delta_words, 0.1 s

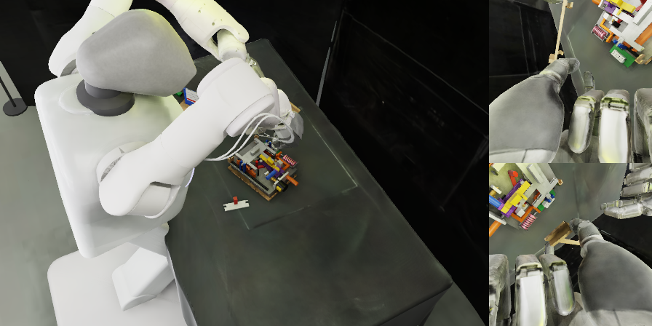R 115 1008 888, -25 84 48, -79 -46 39, 44, tips -53 -69 200, -50 -124 200, -27 -77 97, -8 -80 92, 11 -86 81. L 83 1016 1015, 43 58 -69, -13 80 59, 16, tips -45 80 193, -46 104 192, -27 78 98, -5 79 94, 13 85 84. Camera 1223, 1 80 61, 100 -1 0

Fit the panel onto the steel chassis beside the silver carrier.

R right 0 tipaway 0 close 44i500499500r500500500 L right 9 up 11 near 15 tipnear 5 ccw 13 tipleft 4 open 2t500500500i500499500
